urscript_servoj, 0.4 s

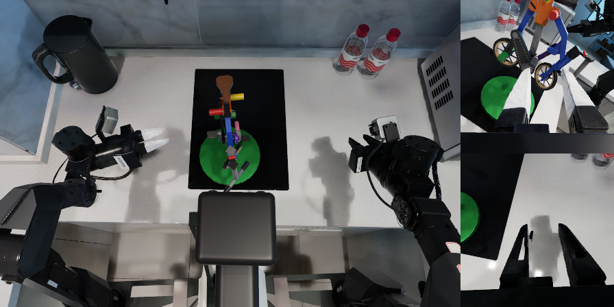R joints -8 64 -46 5 12 -9, 324 -330 245, 78 12 -62, 14 -99 0, 29. L joints -7 92 -37 -63 -64 -19, 351 136 270, 29 -96 -4, -84 -28 46, 29. Camera 74 -20 929, 32 0 -95, -4 -100 -1
servoj([-0.1403, 1.1127, -0.7991, 0.0879, 0.2150, -0.1549]) # right
rq_move(183) # right
servoj([-0.1218, 1.6005, -0.6444, -1.0915, -1.1255, -0.3368]) # left
rq_move(183) # left

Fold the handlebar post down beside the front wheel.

halt
